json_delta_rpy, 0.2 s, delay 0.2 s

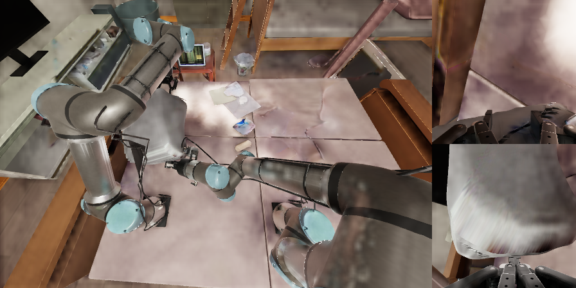R 225 241 196, 27 79 -54, 16 -59 -79, 1. L 637 341 235, -43 28 -86, 34 -83 -44, 57. Camera 69 -1 766, 42 4 -91, 4 -100 -2

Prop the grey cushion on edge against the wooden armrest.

{"right": {"position": {"x": 0.3, "y": 10.8, "z": -4.0}, "rotation": {"roll": 0.6, "pitch": 0.2, "yaw": -0.7}, "grip": 0.00}, "left": {"position": {"x": 1.5, "y": 6.0, "z": -3.6}, "rotation": {"roll": 0.7, "pitch": 0.3, "yaw": -0.7}}}
